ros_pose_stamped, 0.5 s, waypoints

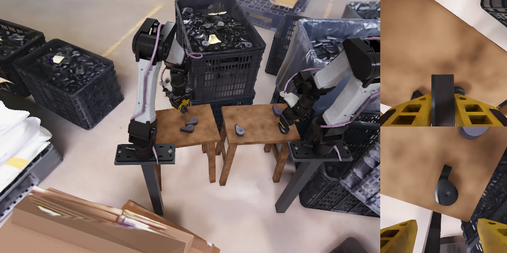R 186 -277 484, 16 6 -99, 41 -91 2, 61. L 293 187 475, -6 -5 -100, 66 -75 0, 20. Camera -521 161 1332, 63 -1 -78, -2 -100 0
right_pose: {position: {x: 0.1860, y: -0.2768, z: 0.4842}, orientation: {x: -0.973, y: -0.212, z: -0.086, w: 0.010}}
right_gripper: {position: 0.0613}
left_pose: {position: {x: 0.2925, y: 0.1874, z: 0.4751}, orientation: {x: 0.935, y: 0.353, z: -0.037, w: 0.014}}
left_gripper: {position: 0.0195}

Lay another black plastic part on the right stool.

right_pose: {position: {x: 0.1858, y: -0.2768, z: 0.4842}, orientation: {x: -0.973, y: -0.213, z: -0.086, w: 0.009}}
right_gripper: {position: 0.0617}
left_pose: {position: {x: 0.2888, y: 0.1885, z: 0.4868}, orientation: {x: 0.935, y: 0.352, z: -0.039, w: 0.014}}
left_gripper: {position: 0.0074}
